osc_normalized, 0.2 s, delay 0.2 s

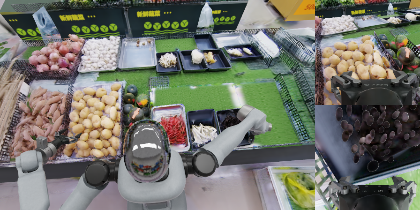R 296 -790 -51, 13 -23 -96, 94 -29 20, 102. L 297 474 285, 76 -29 -58, -35 -94 1, 102. Camera -145 -23 1237, 53 -3 -85, -7 -100 -1

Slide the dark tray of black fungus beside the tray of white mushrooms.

[0.004, 0.015, 0.047, 0.021, -0.010, -0.101, -1.00, 0.000, 0.000, 0.000, 0.000, 0.000, 0.000, -1.00]
